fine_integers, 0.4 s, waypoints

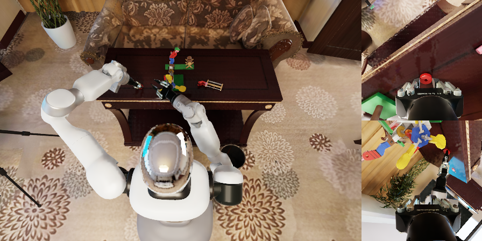R 535 125 224, 68 72 -11, -59 46 -66, 26. L 674 251 14, 42 -27 -86, 53 85 -1, 33. Camera -162 -37 1054, 49 1 -87, 3 -100 1
53499,12500,22427,-11682,12041,658,2575,67416,25133,1420,7288,25252,-2050,3331

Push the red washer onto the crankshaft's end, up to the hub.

53507,12483,22421,-11679,12033,665,2638,67334,25121,3082,7260,25262,-2093,0
